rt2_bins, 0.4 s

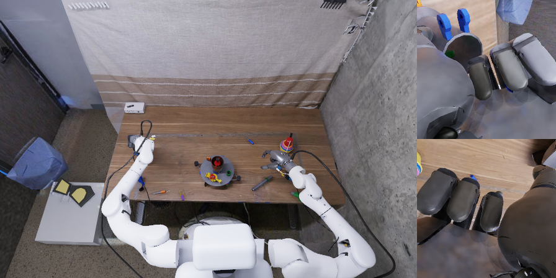R 491 -257 209, 8 45 -89, -96 28 5, 57, tips -56 -131 234, -55 -198 235, -22 -142 136, 2 -144 130, 17 -149 127. L 614 483 139, -33 38 -86, 77 64 -1, 51, tips -77 140 216, -78 203 217, -40 150 120, -16 154 117, 1 158 112. Camera -108 40 1402, 54 1 -84, -1 -100 -2

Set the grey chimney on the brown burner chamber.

0 128 128 128 128 128 128 94 128 128 128 128 128 128 128 128 128 128 128 128 128 128 128 128 128 136 128 128 128 241 128 128 128 128 128 128 128 128 128 128 128 128 128 128 128
